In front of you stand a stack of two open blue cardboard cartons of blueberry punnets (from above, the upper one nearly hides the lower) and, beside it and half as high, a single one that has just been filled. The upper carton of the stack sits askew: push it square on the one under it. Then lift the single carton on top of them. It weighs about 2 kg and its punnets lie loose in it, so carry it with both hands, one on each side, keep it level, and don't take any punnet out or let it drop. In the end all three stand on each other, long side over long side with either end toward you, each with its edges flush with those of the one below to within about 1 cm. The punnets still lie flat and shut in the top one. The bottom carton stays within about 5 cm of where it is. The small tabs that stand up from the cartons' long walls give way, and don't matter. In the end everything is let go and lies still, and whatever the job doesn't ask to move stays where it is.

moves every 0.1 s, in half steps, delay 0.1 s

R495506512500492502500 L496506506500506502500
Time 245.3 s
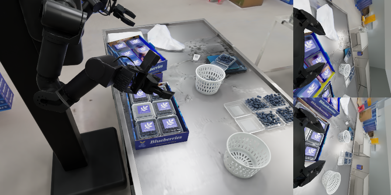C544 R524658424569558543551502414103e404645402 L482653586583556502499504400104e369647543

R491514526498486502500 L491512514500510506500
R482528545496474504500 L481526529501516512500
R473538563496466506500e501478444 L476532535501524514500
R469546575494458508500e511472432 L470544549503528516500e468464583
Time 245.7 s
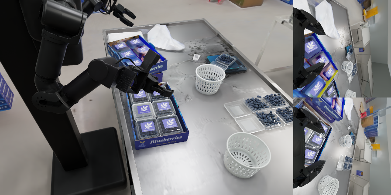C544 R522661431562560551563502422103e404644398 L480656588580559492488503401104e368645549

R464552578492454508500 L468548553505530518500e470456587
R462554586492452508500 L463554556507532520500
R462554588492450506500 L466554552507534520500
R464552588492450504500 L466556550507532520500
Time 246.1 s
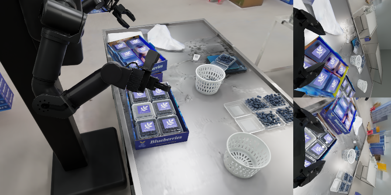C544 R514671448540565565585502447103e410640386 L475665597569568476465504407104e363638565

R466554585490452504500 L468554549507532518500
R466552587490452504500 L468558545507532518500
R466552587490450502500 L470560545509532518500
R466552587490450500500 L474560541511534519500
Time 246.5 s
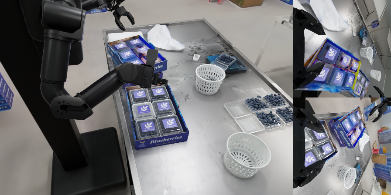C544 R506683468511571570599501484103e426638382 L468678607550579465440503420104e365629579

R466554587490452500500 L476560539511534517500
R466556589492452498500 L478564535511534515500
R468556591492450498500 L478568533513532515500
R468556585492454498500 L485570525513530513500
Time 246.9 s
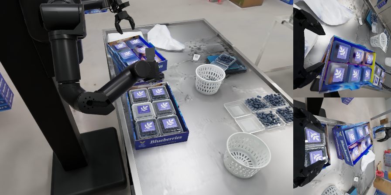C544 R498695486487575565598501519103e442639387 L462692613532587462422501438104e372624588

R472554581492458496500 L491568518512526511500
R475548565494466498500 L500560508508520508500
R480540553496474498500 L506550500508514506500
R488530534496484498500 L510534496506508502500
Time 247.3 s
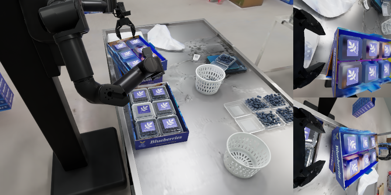C544 R493705499473578556590500543103e452641398 L461705615520591464413500451104e379623592

R489520524498488498500 L508522494502506500500
R495510512500494500500 L504510496
R500504504 L504502498
hold
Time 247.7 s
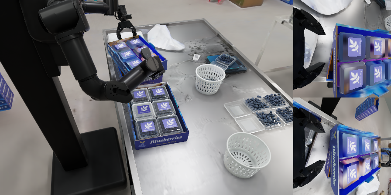C544 R491708502471579554588500547103e455642403 L462708614519591464412500453104e382624592

hold
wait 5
R491502520 L511504480
R482504537 L520506459
R480500539 L518502455
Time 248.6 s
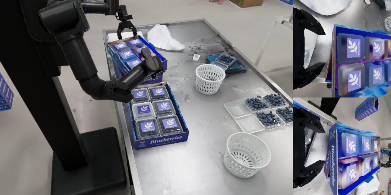C544 R490708506471578555588500547103e455643404 L465708611520591465412501453104e382624591

R485496529 L512498464
R487492519500502498500 L511494480
R485490511500504498500 L510492490500504500500
R478488509500508500500 L516490495498510500500
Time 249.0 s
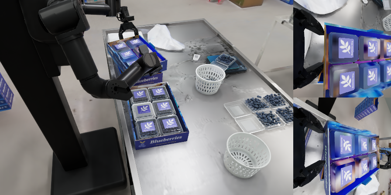C544 R488707509472579554589500546103e454644407 L466707607519592465412500453104e382625590

R469484511502508500500 L524486495498514498500
R463480514504508502500 L532482495498514498500
R461480516504510502500 L532482493498514498500
R461480518506510500500 L536480494498516496500
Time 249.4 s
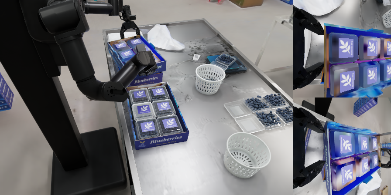C544 R484706508478581555593501537103e449645405 L470706608514592464408498460104e388625592

R461478520506508500500 L536480492496516496500
R463478520504508502500 L535480490496516496500
R465476522506508502500 L535480488496514494500
R467476525506506500500 L531480485496512494500
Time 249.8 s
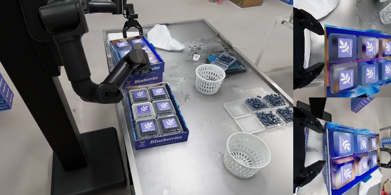C544 R480704509482581557596501529103e443646404 L474703610511592463405499468104e394624593

R471474523506504500500 L527482483496512496500
R480478507 L518486495496508496500
R486482495506498500500 L510490506496506496500
R501488478504496500500 L497494522496500496500e511482513
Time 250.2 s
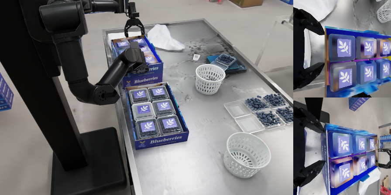C544 R477701509484579559596500527103e441647402 L476701610510592461404500473104e398623594

R514498463 L486498537e507478516
R524502461500498500500 L476500543502496502500
R517502471500496500500 L480498533502494502500
R513504483 L489498518
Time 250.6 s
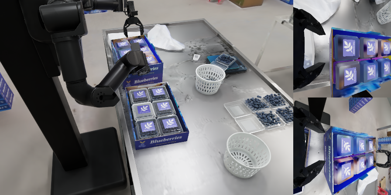C544 R480701503481578559595500530103e441645398 L473701616512591461404500471104e400620596

R506502492 L494500508
hold
hold
hold
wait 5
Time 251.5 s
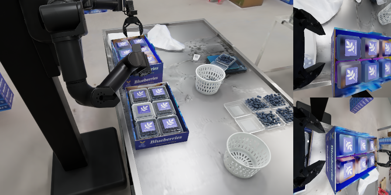C544 R481701502482579559595500530103e441645397 L473701617512591461405500470104e399619596

R508494490500504500460 L500480502498494500460
R519490479500508500460 L498462504496490498460
R534486454502520500460 L501438486496480498460
R545482436502528500460 L504424466494470500460
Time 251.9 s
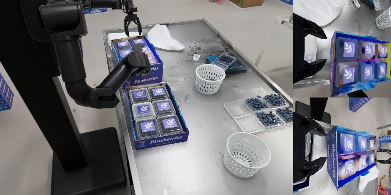C544 R484699498486578561597500524068e439644394 L474693617518590460408500460066e393618597

R548486416502534502460 L509432426492470498460
R548486410504540502462 L515446397492466496464
R544492404504542500475 L520464375492468496478e439520473
R538494406504540500488 L522474369490470496491e462534466
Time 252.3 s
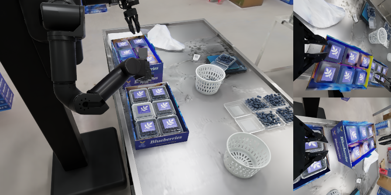C544 R494695483500576565600500501028e430641387 L479681603530588462421501439027e380618595

R532496407502540500500 L526482367490472494500
R532496409502540500500 L534484365492474492500
R528498413504540500500 L534488363492474492500
R530500411504540500500 L540486364492476490500
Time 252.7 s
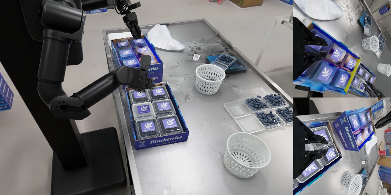C544 R502693463521574564595499469020e414639384 L485678575543584467439500421021e378629585

R526502411504540500500 L542488364492476490500
R528500411504540498500 L542488362492476490500
R524500413504540498500 L543488358492478490500
R524502413502540498500 L543490358493478488500
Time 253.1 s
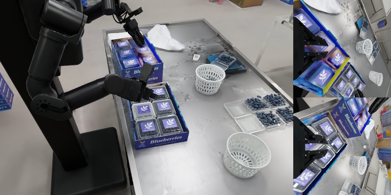C544 R508693445539572558583500444020e402638387 L492678551553581475457501410021e384642569

R524502413502540498500 L541494356493476488500
R524504411504540498500 L537502356492474490500
R524506409504540498500e473496517 L525516345490474496500e511530270
R522510407502542498500e477494511 L525524337490470496500e500508316
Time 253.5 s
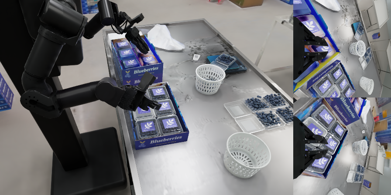C544 R514693428556569546564500423020e394638394 L500679530564576489477505403021e389651543

R518514405500542498500 L518534325488470495500e486496405
R516518407502542498500 L518540359496460494500e484496465
R516522411502540496500e487502519 L508560362498450494500e479496485
R514522417502538496500e492500508 L494582360496442496500e479496481
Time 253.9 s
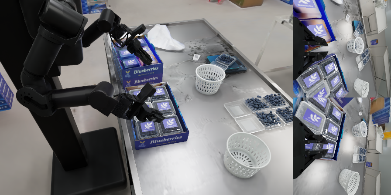C544 R518696409569567528538500407020e391639399 L505684509569572494487503401021e388652526

R501530430500528500500 L474600377492440502500e477496481
R498530446500522498500 L452616406492442510500e479496483
R500524466502516498500 L443610441493454514500e484498491
R497522478502512500500e497488478 L451582468495476512500
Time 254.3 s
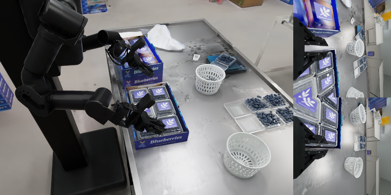C544 R518701398573566517522500403020e390638400 L503698494569572512518500402021e386652524

R498510490e497486468 L480534489500496504500
R492510496 L498504498
R496506502
hold
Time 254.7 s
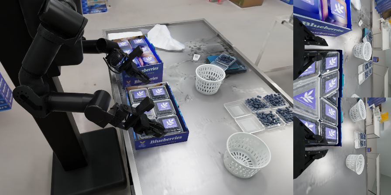C544 R518702397574566515520500402020e389637398 L500703492567573514520500402021e384651524

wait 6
R500508498 L500508500
R502516498 L500516500
R502524496e507490468 L500524502
R504528496e510486460 L500530504e518506537
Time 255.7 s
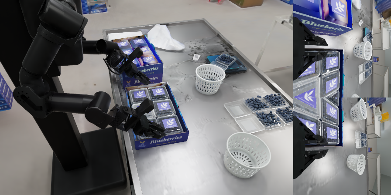C544 R519704396574565515519501402020e390637397 L500705492567573513520500402021e384651525

R496532494 L500528506e522508547
R498528498 L503524514
R502518498e509492476 L502518508
R502512500e509488470 L498516504
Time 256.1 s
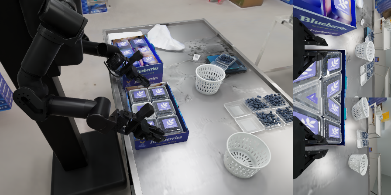C544 R519710395574566515519501402020e391636393 L500710493567573513520500402021e387652531

R498508500 L500508502e515502525
R498506502 Le517502525
L504500506
hold
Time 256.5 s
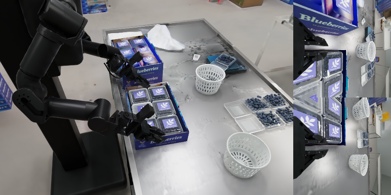C544 R519711395574566515519500402020e392635389 L500711493567573513519500402021e389652533

hold
hold
hold
R500500502500498500480 L500500498500500500479
R498500506500498500480 L500500494500500500479
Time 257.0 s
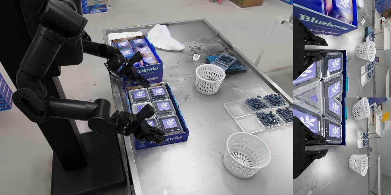C544 R519711396574566515520500402017e392635389 L500711493567573513519500402018e389652534

R500498504500500500487 L502500496500498500487
R500498496e501488480 L504502502e523502521
Re501488480 Le521502523
L504500502
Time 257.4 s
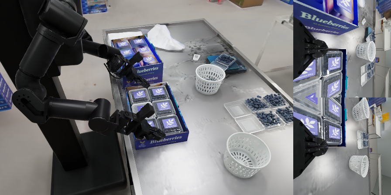C544 R519711397574566516520501402004e392634388 L500711491567573513520499402004e391653535

R500494498 L502496502
R500488498 L502492502
R500476498 L502478504
R504464498 L504466504e515500523
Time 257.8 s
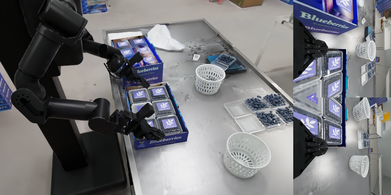C544 R517711397572567515520501402004e392632386 L499711491566574513519500402004e392653537

R510454498e497482476 L508458504e521500525
R516448499498500494497e499480474 L516452505
R516460499498498494497 L516464505
R514476499 L512480505
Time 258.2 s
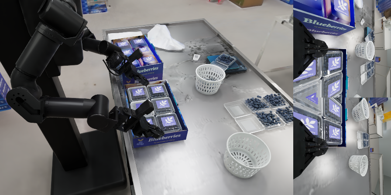C544 R517706397572568515520501402004e391630384 L499706491566574513519500402004e394653539

R514482499 L510486504
R514482501 L512486505
R514482501 L512486505
R514482499 L510488504
R512484499 L508490504
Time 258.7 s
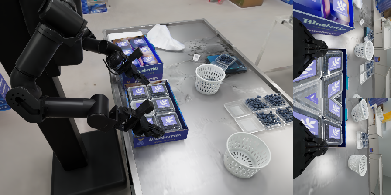C544 R517705397573567516520501402004e391630383 L500705491567573513519500402004e394653539

R508490498 L506494502
R504494498 L504498502
R504496498 L502498502
R502496498 L502500502
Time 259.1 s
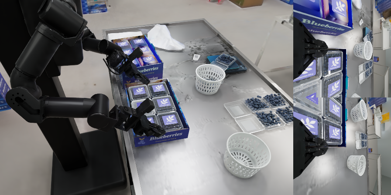C544 R518704397573566516520501402004e391630383 L500704491567573513520500402004e394653539

hold
hold
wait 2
R504482502 L504484502
R506466504 L508466500
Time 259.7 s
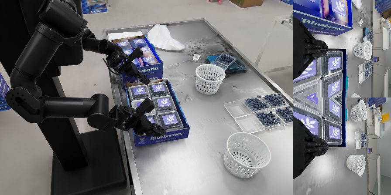C544 R518703397573566516520501402004e391629383 L500703491567573513520500402004e395653539

R514436507 L514438503
R516420507 L518420503e530500499
R522392509 L524394505e537500490
R522378509 L526380505
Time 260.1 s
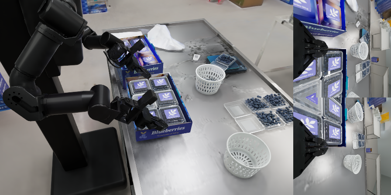C544 R521688398572567515520501402004e393629381 L503688492566574514520501402004e399653538

R519374525 L517378521
R512382539 L508386536
R498422578 L491424574
R487454606500496496497 L477458601500498498497e462502492
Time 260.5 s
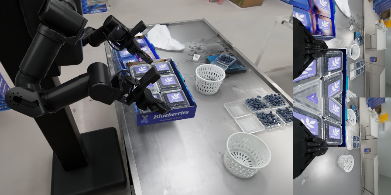C544 R522667406574566515520500402004e397632382 L504666500567573513519500402004e402652535

R474486623 L461490616500494502497e447502528
R474496623 L457502616498494502497
R472502629502494500497 L456504622
R470500629502494500497e519524533 L456502622502496500497
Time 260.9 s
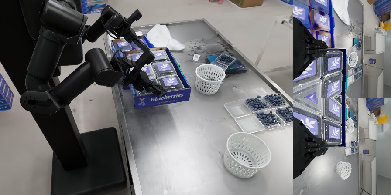C544 R517665430574566517522500402004e401640392 L497664524567573514522499403004e393651544

R468502627e521522533 L454504620e435468613
R468504629500494500497 L452504620502496502497e427456613
R466502631502494500497 L450504622
R464500628502494502496 L450506622504498502497
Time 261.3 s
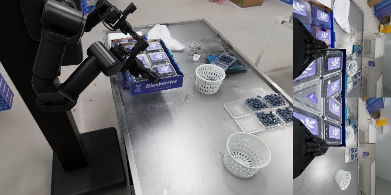C544 R512665451574565517523499403004e404644399 L490664545567573515524498403004e381646561

R462500630502494502496 L446506622504496502497
R462500630500494500497e530520547 L444506622502494504497
R460500628500494500497e532516544 L444506622502494504497
R460500628500492500496 L444508620
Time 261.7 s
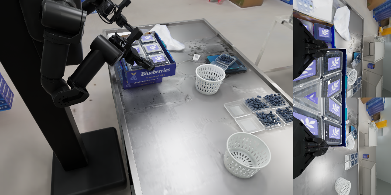C544 R504665478573566519525500403004e408649413 L481664572567572517526499403004e364635570

R458502626502492502496 L443510617502496504497
R458500622502494502496 L443510613502494504497
R461500606e526506551 L445510600500494504497
R464498596500496498497e536506536 L452510590e456456506
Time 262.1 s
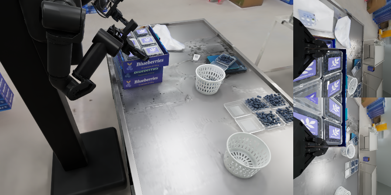C544 R497665501572566521528501404004e412651424 L471664594566572520528500404004e353626572

R472506581498494498497 L461516572e466462504
R475514569 L465524560
R484526537 L477536531
R493534516 L488544509
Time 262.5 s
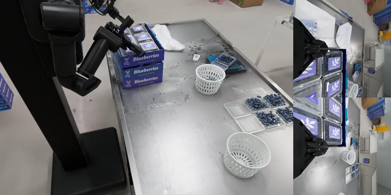C544 R492669514571566523530501404004e417651427 L465667606566572521529501404004e347621572

R498528502 L494540498
R498520502 L494530496
R496512500e515502487 L494518496
R496508500e514502491 L494514496
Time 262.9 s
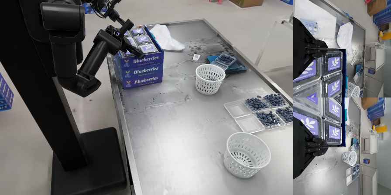C544 R493672514572566523529501404004e418652425 L466672606566572521529501404004e346620571

R496506502 L494512496
R496506502 L494512496
R496506502 L494510496
R494506502 L494510496
R494506502 L494510496
R494506502 L494510498
R494506500 L494508498
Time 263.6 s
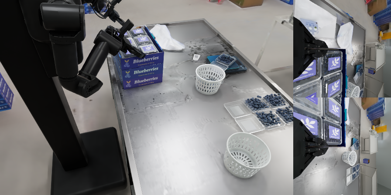C544 R493672514572566523529501404004e420652424 L466672606566572521529500404004e346620571

R496504500 L494508498
R496504502 L494508498
R496504502 L494506498
R496504500 L494506498
